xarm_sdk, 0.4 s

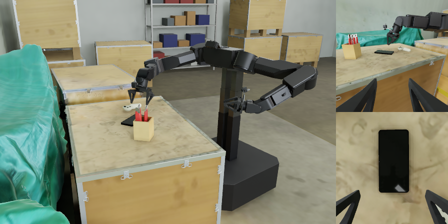R 734 -32 93, 37 21 -91, 49 -87 -1, 99. L 375 305 110, 71 -70 8, -70 -71 0, 49. Base. Camera 1543 1392 628, -54 -77 -34, -81 58 0
right.set_servo_cartesian([734.0, -32.1, 92.7, -179.6, -25.1, 28.9])
right.set_gripper_position(845)
left.set_servo_cartesian([374.7, 305.1, 109.8, -1.1, -85.3, 136.5])
left.set_gripper_position(416)
base.move(0.0, 0.0, 0.0)

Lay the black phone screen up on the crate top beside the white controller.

finish()
